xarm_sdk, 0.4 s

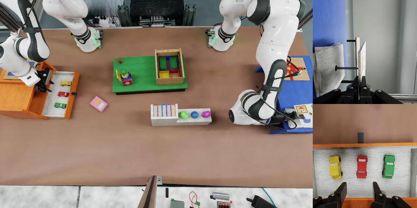R 437 -650 153, 0 0 -100, 100 -4 0, 50. L 656 755 257, 0 100 -1, 1 1 100, 5. Camera 853 32 1049, -32 -1 -95, 0 100 -1
right.set_servo_cartesian([436.6, -650.1, 153.1, -179.9, -0.2, 87.5])
right.set_gripper_position(477)
left.set_servo_cartesian([656.1, 754.9, 257.1, 90.6, -0.4, -179.7])
left.set_gripper_position(44)

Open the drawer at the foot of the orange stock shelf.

right.set_gripper_position(475)
left.set_servo_cartesian([658.3, 754.8, 223.1, 90.4, 0.0, -179.6])
left.set_gripper_position(0)
